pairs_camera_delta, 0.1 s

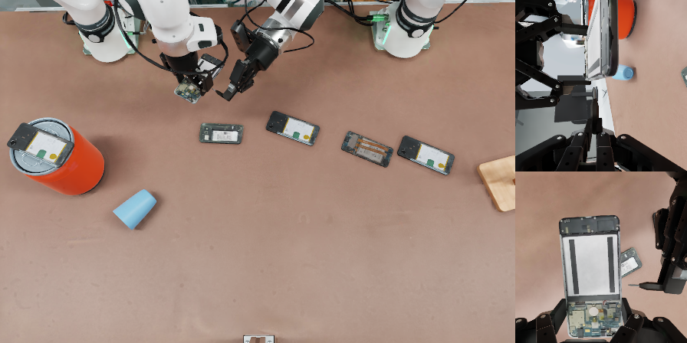R -177 -231 947, 2 34 94, 84 50 -20, 72. L -79 -206 941, -62 78 -2, 15 15 98, 10. Camera 1047, -2 -33 -94

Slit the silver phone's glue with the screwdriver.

R: position x=+2 y=+3 z=+4 rotation rx=+0.8 ry=+0.1 rz=+0.0 grip=-27 | L: position x=+0 y=+0 z=+0 rotation rx=+0.0 ry=+0.1 rz=+0.1 grip=-10
